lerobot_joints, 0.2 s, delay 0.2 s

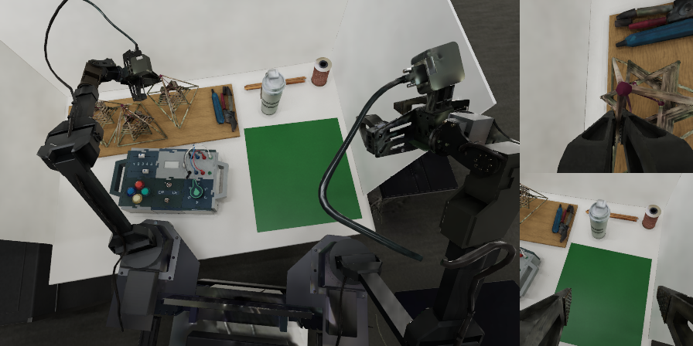R joints 8 -35 -8 10 88 -12, 236 -230 570, 66 29 -70, 41 -91 0, 68. L joints 20 29 -7 -49 60 124, 541 347 195, 44 -53 -72, -90 -25 -36, 2. Camera -23 -37 995, 31 2 -95, 7 -100 1
{"right_j1.pos": 8.2, "right_j2.pos": -35.3, "right_j3.pos": -7.7, "right_j4.pos": 9.6, "right_j5.pos": 87.8, "right_j6.pos": -12.2, "right_grip.pos": 100, "left_j1.pos": 19.8, "left_j2.pos": 29.0, "left_j3.pos": -6.7, "left_j4.pos": -49.4, "left_j5.pos": 60.3, "left_j6.pos": 123.6, "left_grip.pos": 3}

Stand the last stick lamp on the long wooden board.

{"right_j1.pos": 8.2, "right_j2.pos": -35.3, "right_j3.pos": -7.7, "right_j4.pos": 9.6, "right_j5.pos": 87.8, "right_j6.pos": -12.2, "right_grip.pos": 100, "left_j1.pos": 20.2, "left_j2.pos": 33.8, "left_j3.pos": -4.7, "left_j4.pos": -52.4, "left_j5.pos": 57.5, "left_j6.pos": 128.1, "left_grip.pos": 0}
